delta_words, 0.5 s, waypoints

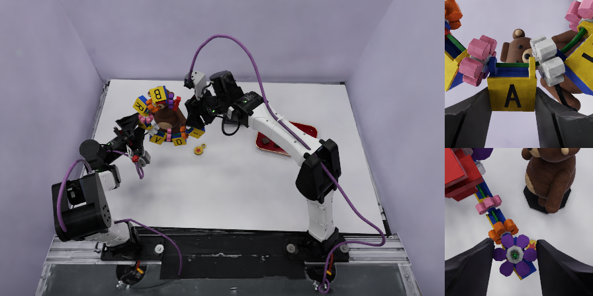R -98 708 544, -80 51 31, 43 13 89, 44. L -270 728 540, 74 -7 67, 20 97 -12, 43. Camera 949, 0 86 52, 100 0 0

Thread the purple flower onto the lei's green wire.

R right 1 up 14 near 1 tipaway 1 ccw 1 tipleft 2 close 11 L right 0 tipaway 0 close 43
